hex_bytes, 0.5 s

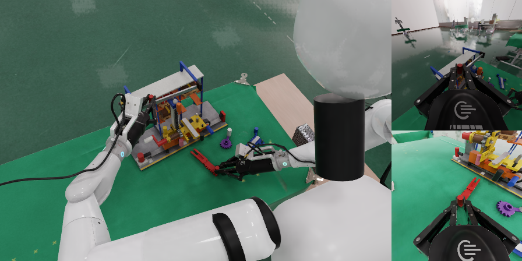R 81 1165 631, -83 54 15, 17 0 98, 16. L -150 848 719, 26 26 93, 95 7 -29, 16. Camera 1196, 0 82 57, 100 0 0

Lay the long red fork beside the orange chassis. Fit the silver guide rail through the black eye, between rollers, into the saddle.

7F780581080580E7FABA3800800800800800800FFF
